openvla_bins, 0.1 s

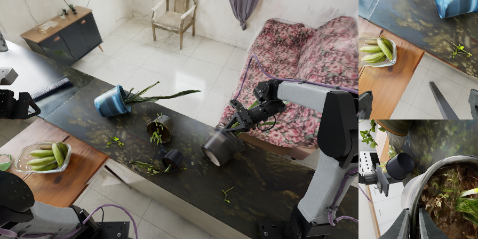R 181 36 669, -81 48 34, 50 28 82, 9. L -441 -23 492, -1 16 99, 100 -1 1, 90. Camera 692, 0 -59 -80

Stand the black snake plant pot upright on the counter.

126 123 119 136 133 125 0 128 128 128 128 128 128 255
